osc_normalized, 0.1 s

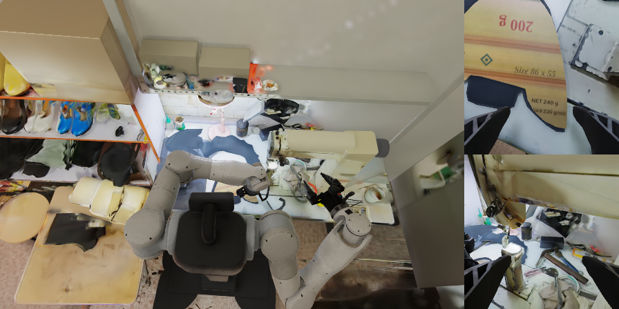R 251 -398 289, 88 39 -27, 40 -91 1, 82. L 277 -154 60, 11 4 -99, 37 -93 1, 73. Camera -174 -40 1296, 47 -2 -88, -1 -100 2

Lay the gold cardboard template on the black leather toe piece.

[0.000, 0.000, 0.000, 0.000, 0.000, 0.000, -1.00, -0.023, 0.020, 0.065, -0.008, 0.000, 0.002, -0.95]
